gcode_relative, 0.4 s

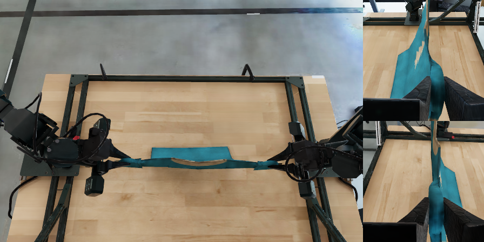R -100 -209 329, 1 83 -56, 100 0 3, 12. L -97 174 333, 1 -84 -54, -100 0 -2, 12. Camera -314 42 1051, 42 -2 -91, 0 -100 2

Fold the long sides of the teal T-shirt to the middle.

T1 G91 G1 X-79.6 Y0.5 Z38.2 A0.7 B-1.2 C0.8 S0.0
T2 G91 G1 X-78.8 Y2.5 Z39.9 A-0.2 B-0.2 C-0.1 S0.0
